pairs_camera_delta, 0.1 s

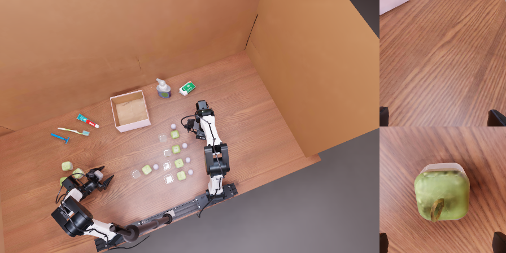R 77 32 1399, 2 34 94, 19 -93 33, 72. L -442 246 1366, 60 -53 60, 76 62 -20, 69. Camera 1429, 0 -30 -95

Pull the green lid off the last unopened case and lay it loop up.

R: position x=-9 y=-2 z=-15 rotation rx=+3.0 ry=-14.8 rz=+2.5 grip=+1 | L: position x=+0 y=+0 z=+0 grip=+1
